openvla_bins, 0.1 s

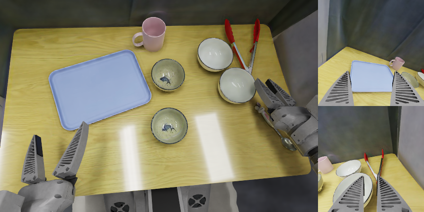R 333 -71 608, -19 -73 66, 96 1 28, 35. L -230 64 446, -9 -78 62, 95 -26 -19, 119. Camera 640, 7 -29 -96

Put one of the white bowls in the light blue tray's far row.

128 127 129 128 127 127 76 128 128 128 128 128 128 253
